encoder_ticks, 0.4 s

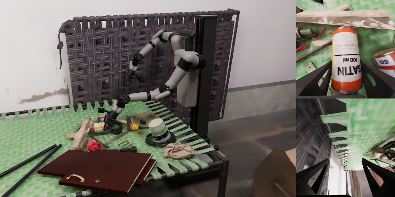R joints -72 89 -89 -109 -84 -26 -12, 360 -374 194, 48 -1 -88, 4 100 1, 89. L joints -16 -19 0 -67 -14 52 -2, 628 49 40, 59 -9 -80, -16 -99 0, 67. Camera 917 1699 848, -32 -88 -34, -94 34 0
1233,3063,1041,803,1092,1753,1913,89,1864,1827,2045,1290,1888,2636,2030,67

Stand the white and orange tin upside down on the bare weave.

1233,3063,1041,803,1092,1753,1913,89,1966,1881,1944,970,1927,2853,2046,50
